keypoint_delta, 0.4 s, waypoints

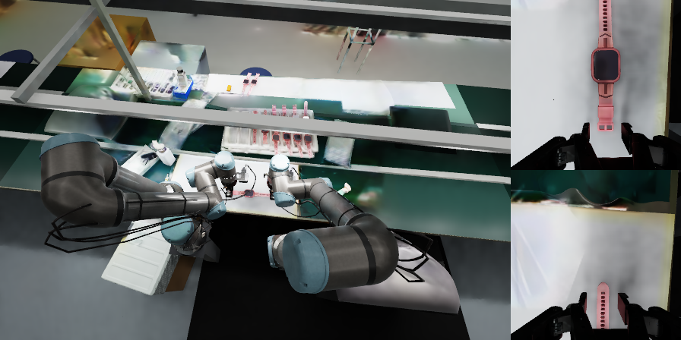R 109 1023 411, -1 100 0, -6 0 -100, 45. L -101 1024 423, 0 100 0, -6 0 -100, 46. Camera 1058, 2 88 47, 100 -2 0

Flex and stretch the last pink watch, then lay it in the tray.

R501504499500500505500500496 L500503499500500505500500496
